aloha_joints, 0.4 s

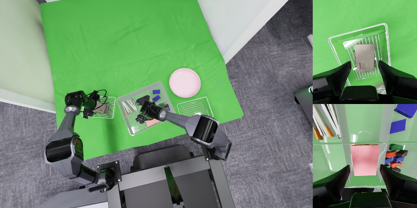R joints 51 122 -85 -2 59 41, 261 3 57, 0 0 -100, 17 -99 0, 80. L joints 2 119 -80 1 53 -62, 400 314 54, 2 4 -100, 86 -50 0, 73. Camera 142 -2 884, 22 -6 -97, -24 -97 0
[0.030, 2.086, -1.402, 0.025, 0.934, -1.077, 0.73, 0.889, 2.123, -1.476, -0.041, 1.024, 0.721, 0.80]

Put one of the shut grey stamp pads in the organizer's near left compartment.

[0.040, 2.149, -1.406, -0.017, 0.894, -1.050, 0.73, 0.889, 2.123, -1.476, -0.041, 1.024, 0.721, 0.79]
